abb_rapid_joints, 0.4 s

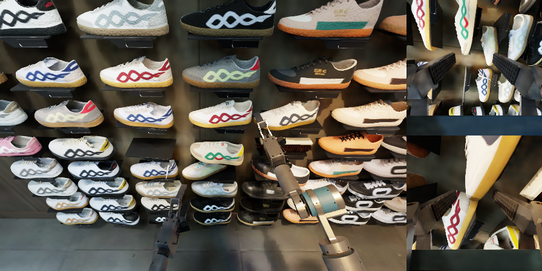R joints 110 -83 -105 -98 -16 29 93, 656 -217 350, 100 8 0, 3 -38 -92, 77. L joints -66 -92 144 -90 114 43 -20, 461 65 154, 97 -22 -12, -15 -12 -98, 78. Torso joints 28. Base. Camera 51 -1 810, 75 0 -66, 0 -100 0
T_ROB_R: MoveAbsJ [110.5,-82.8,-105.4,-97.9,-15.5,28.5,93.3], vmax, fine, tool0;
T_ROB_R: g_MoveTo 76.8;
T_ROB_L: MoveAbsJ [-65.8,-91.6,144.4,-89.9,114.1,43.2,-19.5], vmax, fine, tool0;
T_ROB_L: g_MoveTo 77.6;
Set_torso [27.6];
Set_base [0.0,0.0,0.0];

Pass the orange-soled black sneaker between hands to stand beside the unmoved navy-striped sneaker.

T_ROB_R: MoveAbsJ [101.4,-81.9,-104.9,-107.9,-17.3,30.0,93.2], vmax, fine, tool0;
T_ROB_R: g_MoveTo 78.5;
T_ROB_L: g_MoveTo 79.9;
